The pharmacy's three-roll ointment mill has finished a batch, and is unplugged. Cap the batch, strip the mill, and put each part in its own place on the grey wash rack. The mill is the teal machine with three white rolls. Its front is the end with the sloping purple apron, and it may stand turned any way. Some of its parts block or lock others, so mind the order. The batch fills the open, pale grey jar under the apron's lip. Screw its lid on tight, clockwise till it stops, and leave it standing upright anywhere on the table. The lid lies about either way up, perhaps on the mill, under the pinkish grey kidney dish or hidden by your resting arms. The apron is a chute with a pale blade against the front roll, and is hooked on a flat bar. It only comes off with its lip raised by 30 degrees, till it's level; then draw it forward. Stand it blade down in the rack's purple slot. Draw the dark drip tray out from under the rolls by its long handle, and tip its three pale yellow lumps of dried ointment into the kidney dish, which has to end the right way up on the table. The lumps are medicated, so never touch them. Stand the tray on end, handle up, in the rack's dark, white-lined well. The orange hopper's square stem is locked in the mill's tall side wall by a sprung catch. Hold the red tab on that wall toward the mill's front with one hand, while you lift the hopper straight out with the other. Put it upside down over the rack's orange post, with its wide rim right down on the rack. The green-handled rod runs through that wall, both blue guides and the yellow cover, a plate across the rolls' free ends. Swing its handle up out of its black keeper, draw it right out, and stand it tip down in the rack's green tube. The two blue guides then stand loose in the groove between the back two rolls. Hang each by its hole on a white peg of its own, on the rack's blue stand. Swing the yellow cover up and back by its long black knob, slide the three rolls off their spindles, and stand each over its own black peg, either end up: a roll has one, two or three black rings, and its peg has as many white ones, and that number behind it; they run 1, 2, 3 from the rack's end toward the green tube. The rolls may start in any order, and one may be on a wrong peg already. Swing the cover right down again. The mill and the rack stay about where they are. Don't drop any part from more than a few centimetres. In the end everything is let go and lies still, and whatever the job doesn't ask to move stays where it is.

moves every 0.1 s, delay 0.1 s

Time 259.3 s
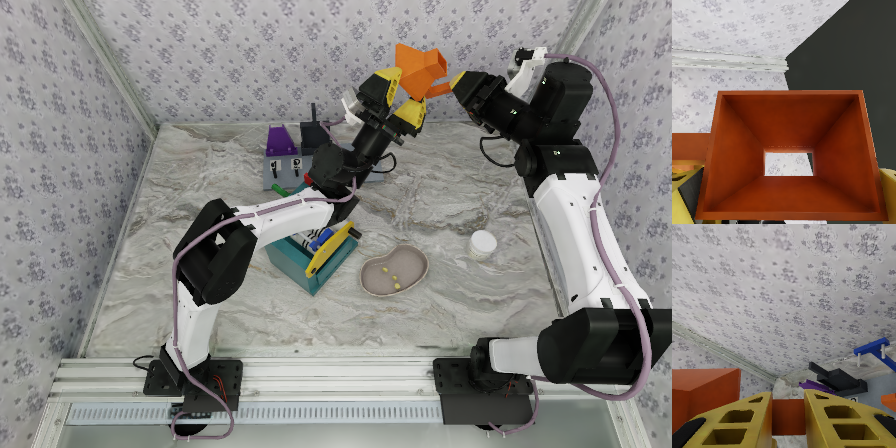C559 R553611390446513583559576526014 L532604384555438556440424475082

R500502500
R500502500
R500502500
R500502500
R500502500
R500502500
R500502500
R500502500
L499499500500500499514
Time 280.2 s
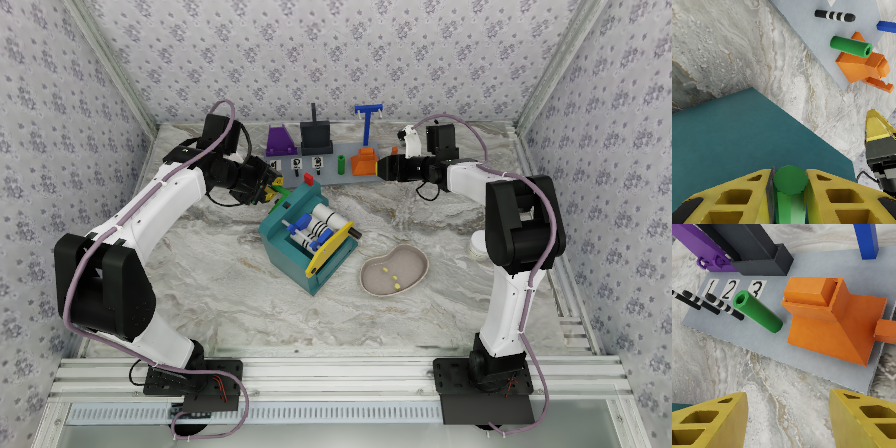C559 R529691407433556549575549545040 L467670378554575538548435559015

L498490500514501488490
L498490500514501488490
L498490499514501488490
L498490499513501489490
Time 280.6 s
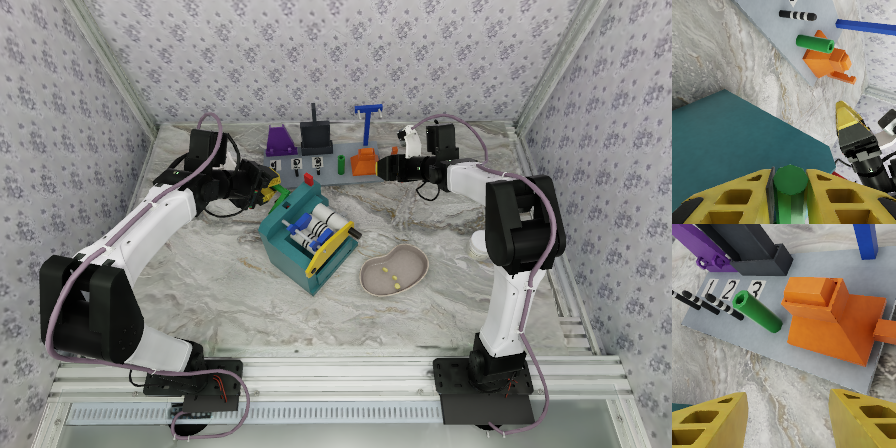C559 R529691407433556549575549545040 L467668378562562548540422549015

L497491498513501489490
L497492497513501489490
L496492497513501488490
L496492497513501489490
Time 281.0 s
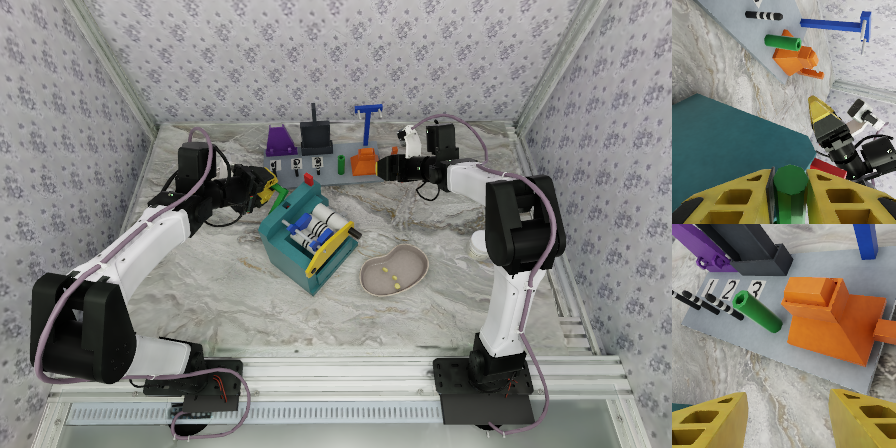C559 R529691407433556549575549545040 L466665377567549555532413539015

L496492497513501489490
L496492496513501489490
L495493496513501489490
L495493496512501489490
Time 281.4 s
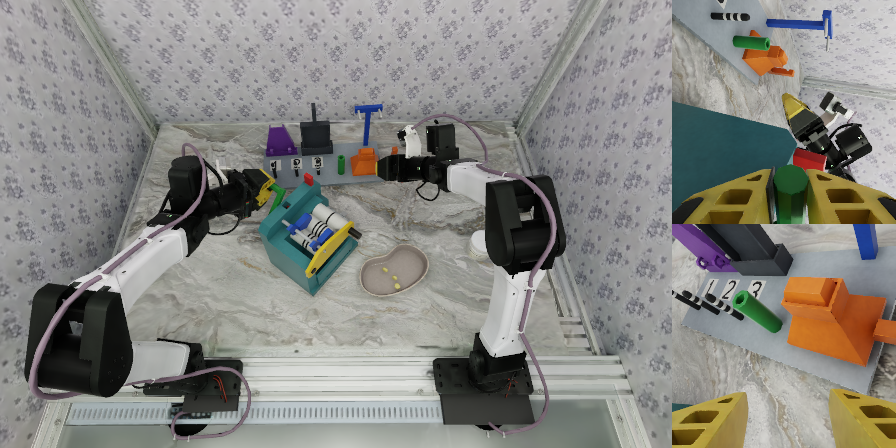C559 R529691407433556549575549545040 L465663376572533561521406526015

L495494496512501490490
L493495499510501492490
L491495501508502493490
L483497510505502496490
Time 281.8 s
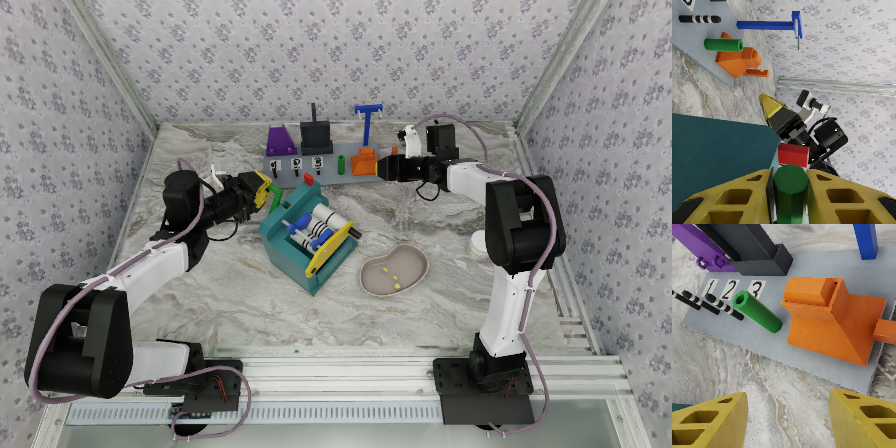C559 R529691407433556549575549545040 L464662375575519564512402515015

L475498518503501497490
L467498524503501499490
L464498528
L465496528504501501490
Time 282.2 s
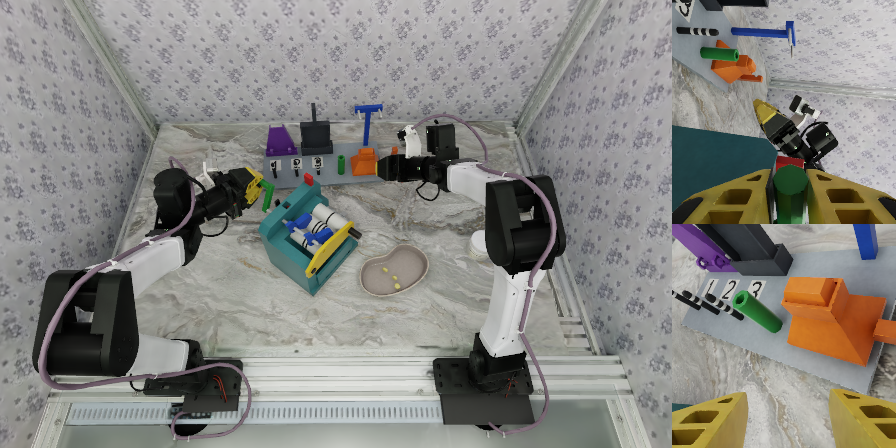C559 R529691407433556549575549545040 L459662378579516560508402516015

L456496534505497502490
L446496541505492503490
L437496549505487505490
L441494546507483506490
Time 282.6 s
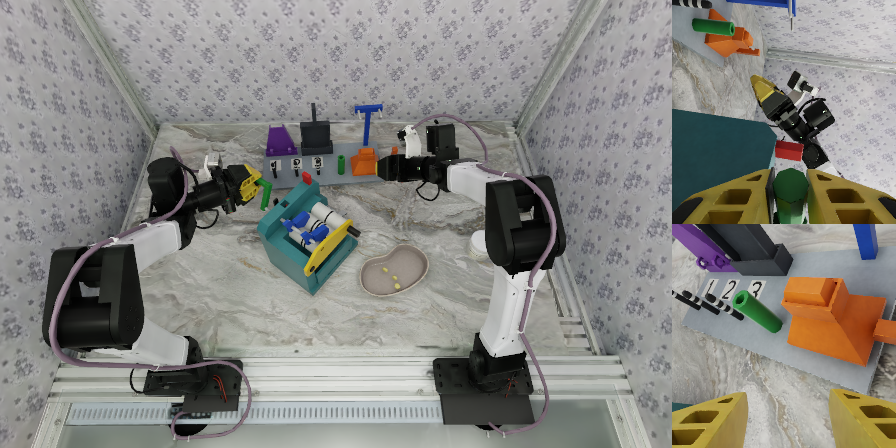C559 R529691407433556549575549545040 L457662380586514549506402518015

L443493546508482507490
L442492547510481507490
L444491545510481507490
L443490546511480508490
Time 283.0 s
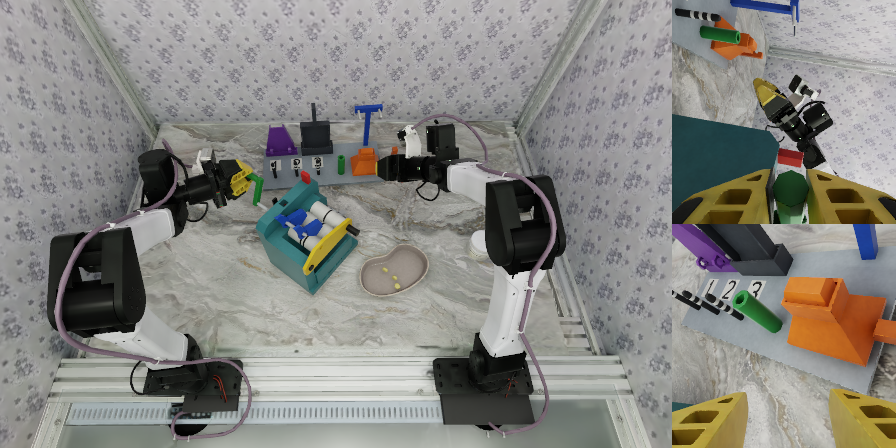C559 R529691407433556549575549545040 L453664384588514546504403522015

L445488543512479509490
L443487545514479510490
L442485545515479510490
L442484545516479510490
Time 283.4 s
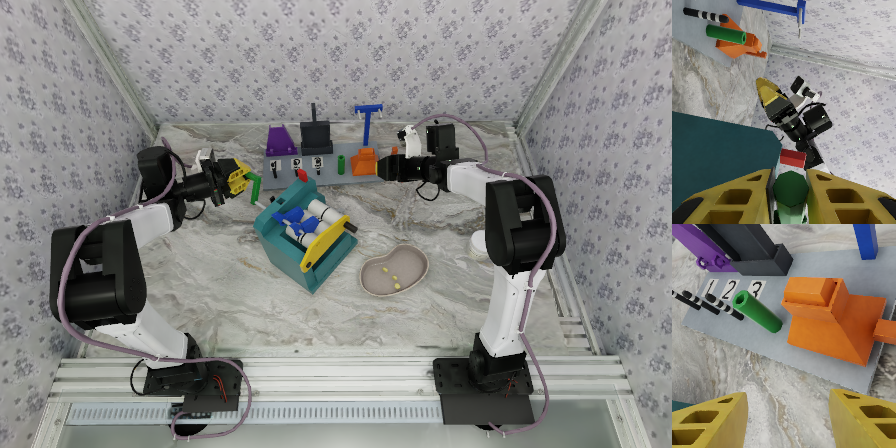C559 R529691407433556549575549545040 L452665385589515544504403525015

L443484544516478511490
L442483544517477511490
L443482544518477512490
L443482544518477511490
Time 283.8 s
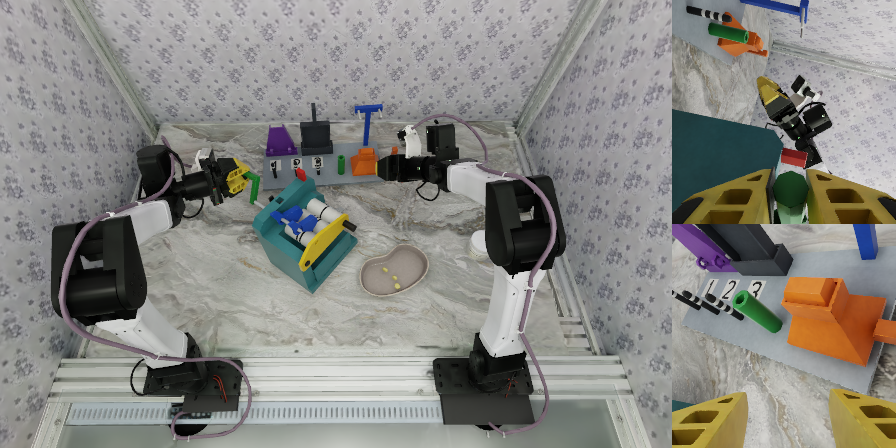C559 R529691407433556549575549545040 L451666386589515543503404527015

L443482543518477512490
L443482543519477512490
L443482543519477512490
L443482543519477512490
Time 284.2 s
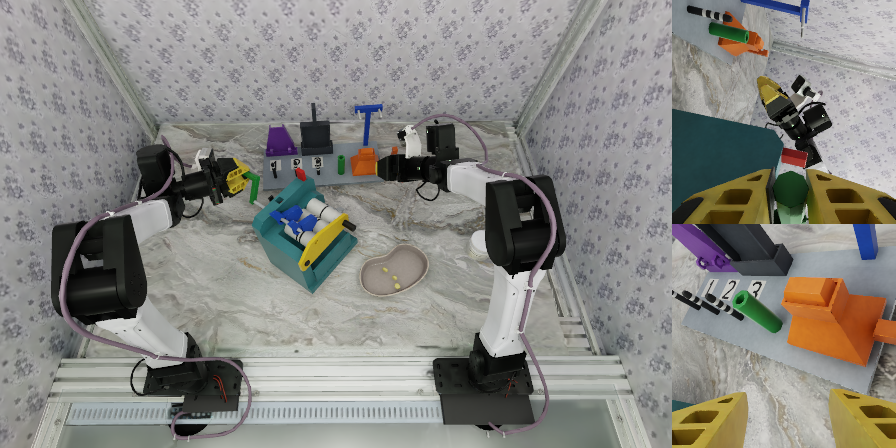C559 R529691407433556549575549545040 L451666386589515543503404527015

L443481543519477512490
L443482543519477512490
L443482543519477512490
L444481543519477512490
L444482543519477512490
L444481543519477512490
L444482543519476512490
L500500500500500500490
hold
L497500502
L492503506499496501490
L487506509497493501490
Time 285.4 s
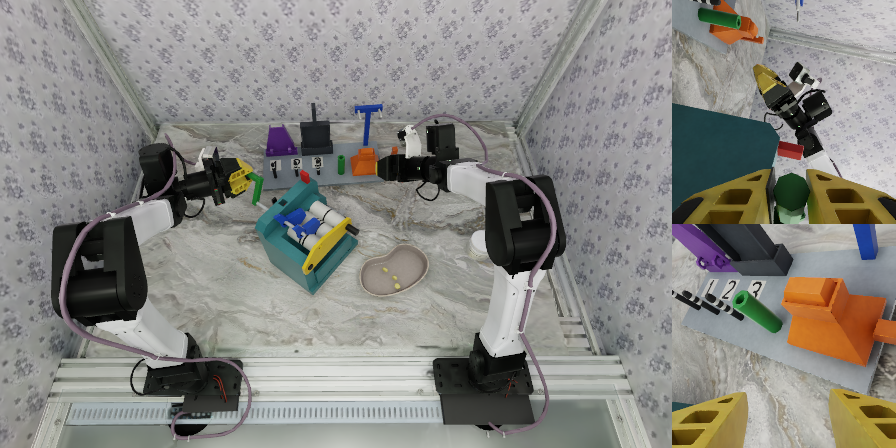C559 R529691407433556549575549545040 L454664383592513538504403523015

L485507511496492501490
L484508512496491501490
L484508512496491501490
R491493491500498498530 L484508512496491501490
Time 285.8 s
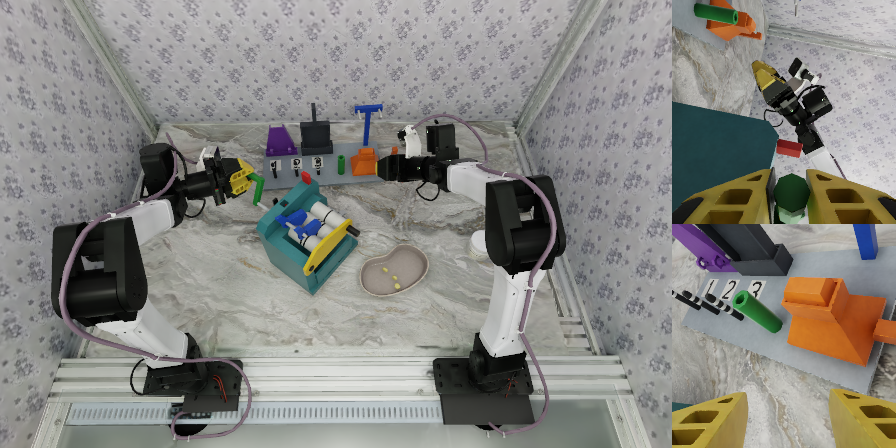C559 R529691407433556549575549545040 L454663383592513537505403522015

R481486482499496496530 L484508512496491501490
R481485482498497496516 L484508512496491501490
R473473471499494494500 L484508512496491501490
R470466465499493492500 L484508512496491501490
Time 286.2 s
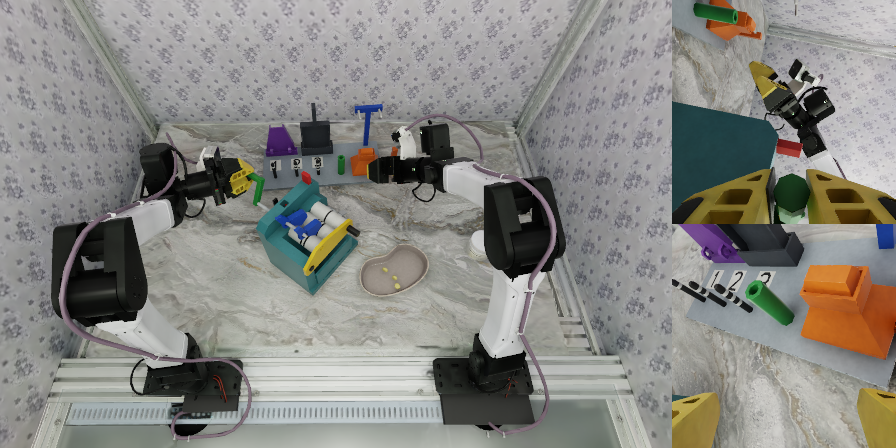C559 R525690403434559546575548546070 L454663383592513537505403522015

R468462457499492489500 L484508512495491501490
R467461453499490487500 L484508512495491501490
R473468454499490487500 L484508512495491501490
R481476456499491487500 L484508512495491501490
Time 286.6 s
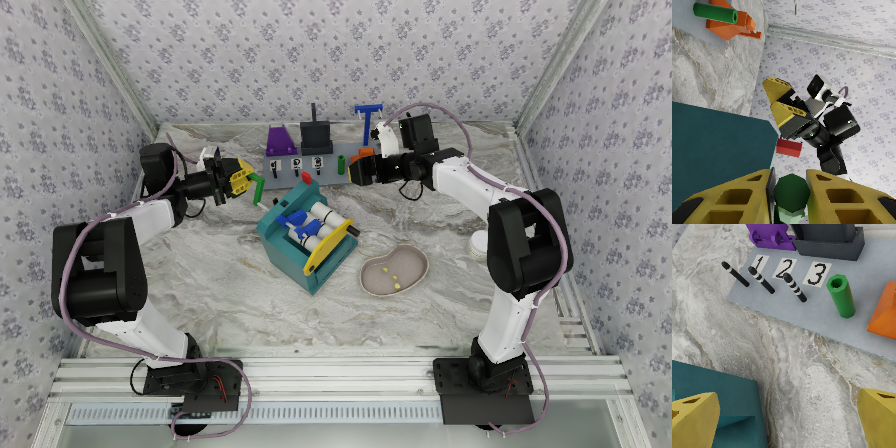C559 R513677393434563540573542553070 L454663383592513537505403522015

R488485460498493487500 L484508512495491501490
R490486460499493487500 L484508512495491501490
R489483460501493487500 L484508512495491501490
R489480461502492488500 L484508512495491501490
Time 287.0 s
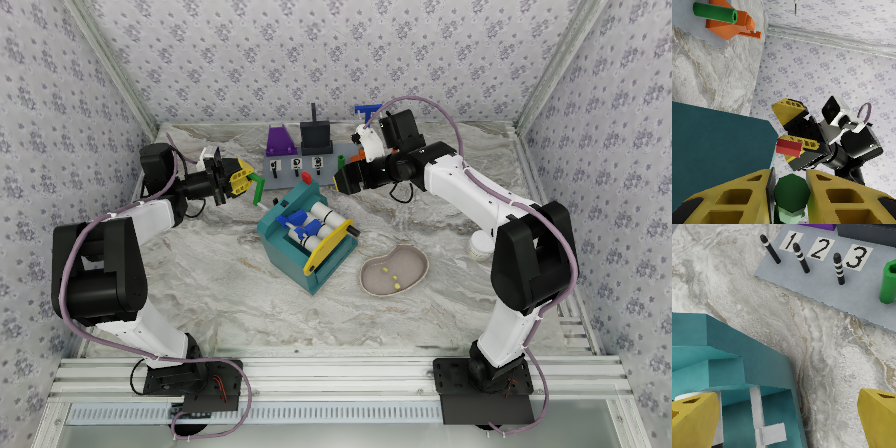C559 R505671380438571534573534560070 L454663383592513537505403522015

R490478460503492488500 L483508512495491501490
R491478460504492488500 L483508512495491501490
R493482460504493488500 L483509512495491501490
R492483459506493487500 L483508513495491501490
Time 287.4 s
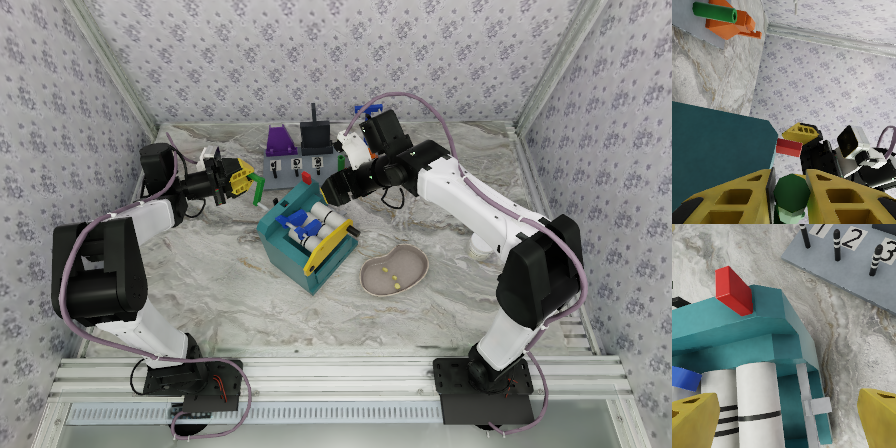C559 R499663369442575531570526567070 L454663383592513537505403522015

R492484460507493487500 L483508513495491501490
R494485463507494488500 L483509513495491501490
R499489474506496491500 L483509513495491501490
R500493481506498492500 L483508513495491501490
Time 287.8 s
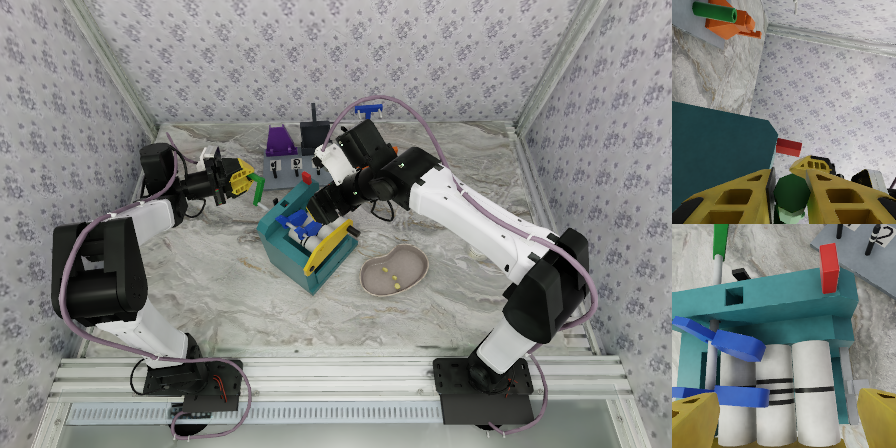C559 R493659358446578530565516574070 L454663383592513537505403522015

R500496485506499492500 L483509513495491501490
R496496484507499493500 L483509513495490501490
R496495485506499494500 L483509513495490501490
R498494488506500495500 L483509513495490501490
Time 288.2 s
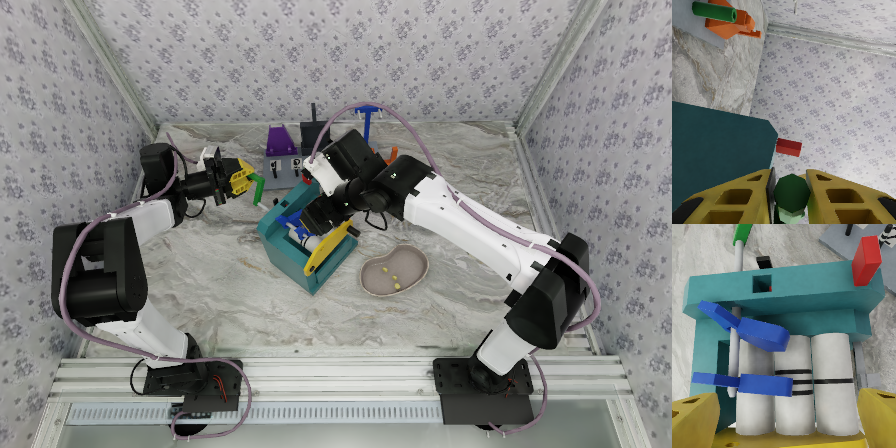C559 R491659354450580532564510576070 L454663383592513536505403522015

R501493491505500496500 L483509513495490501490
R501492492505501497500 L483509513495490501490
R501492492505501497500 L483509513495490501490
R500492491505500498500 L483509513495490501490
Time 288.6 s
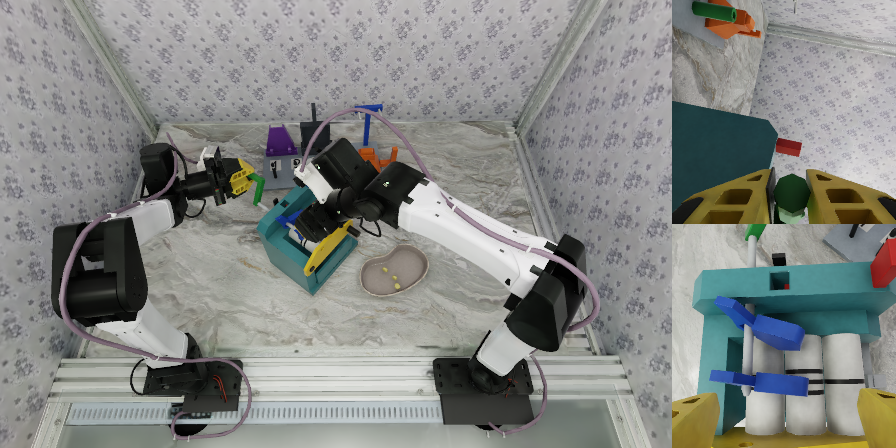C559 R489659351452581535564505577070 L454663383592512536505402522015

R501492492504501498500 L483509513495490501490
R503492495503501499500 L483509513495490501490
R504493497 L483509513495490501490
R505493498 L483509513495490501490
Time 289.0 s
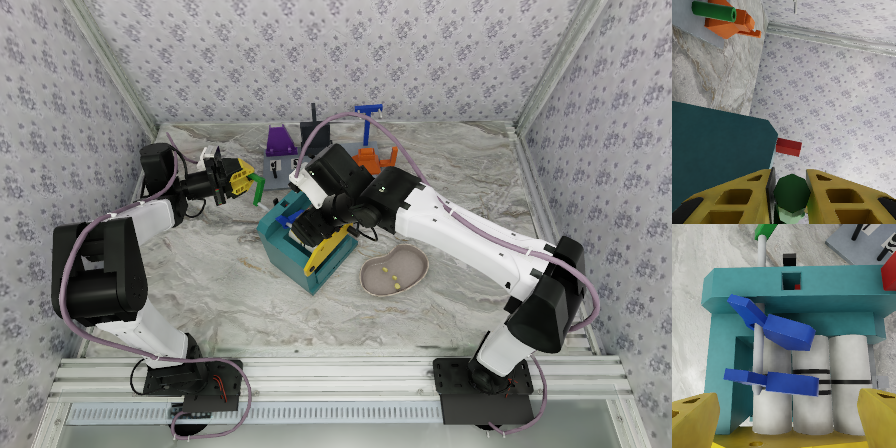C559 R487659350453581536563502578070 L454663383592512536505402522015

R505493497 L483509513495490501490
R504493497 L483509513495490501490
R504494497 L483509513495490501490
R502497498 L483509513495490501490
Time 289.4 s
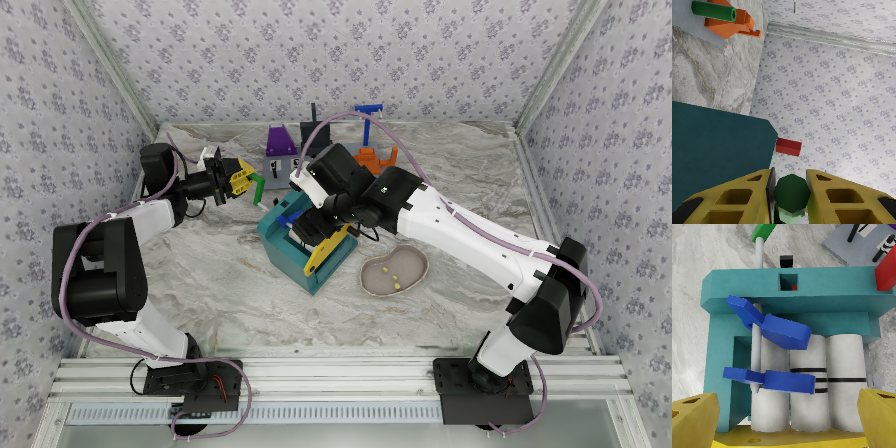C559 R488658349453580538563501577070 L454663383592512536505402522015

L483509513495490501490
L483509513495490501490
L482509513495490501490
L483509513495490501490
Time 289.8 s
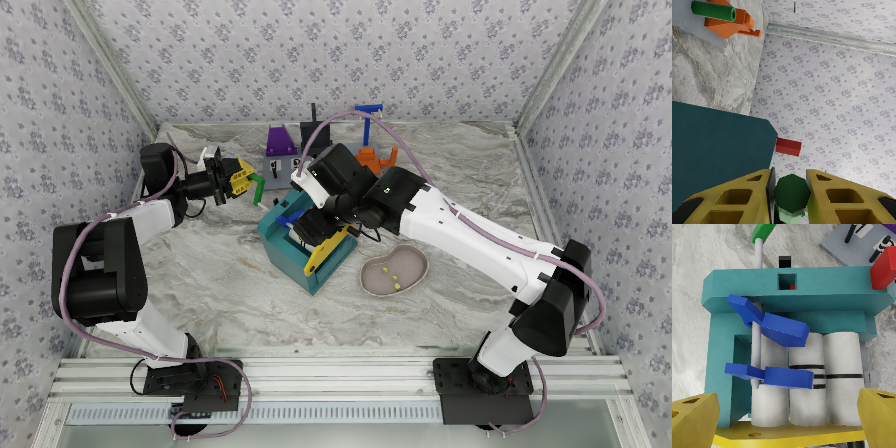C559 R489657349454580538564500577070 L455663383592512536505402521015

L482509513495490501490
L482509513495490501490
L487509511495490501490
L491509509495491501490
L493509508494491501490
L494510508493490501490
L491511510492490500490
L494511508492490500490
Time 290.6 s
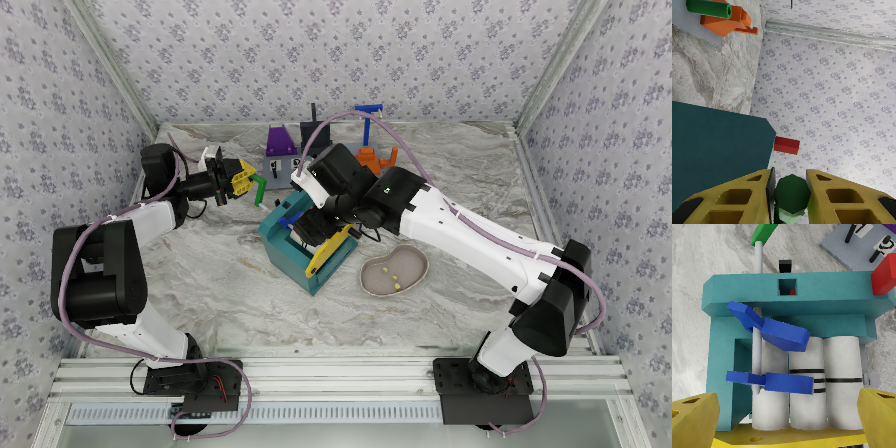C559 R489657349454580538564500577070 L455662382592512536505402519015

L496511506492490500490
L496511506492491500490
L497511506492491500490
L500510504492492500490
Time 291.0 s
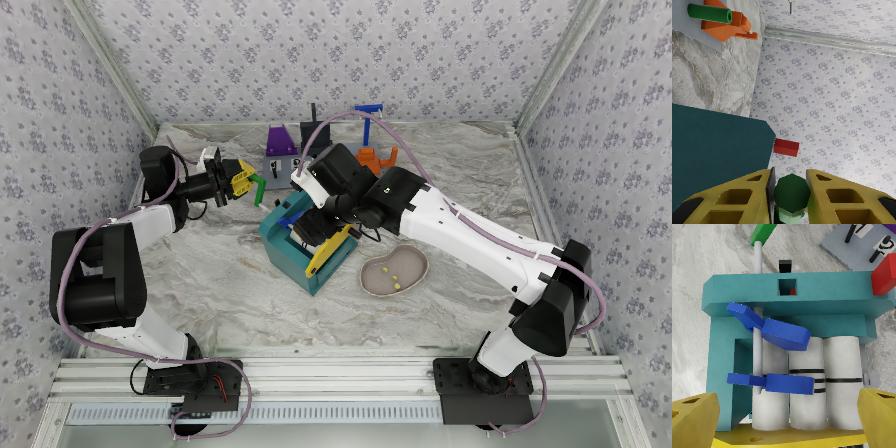C559 R489657349454580538564500577070 L455662382592512539505402519015

L500511504491493500490
L500511504491493500490
L500511504491494500490
L500511504491494500490
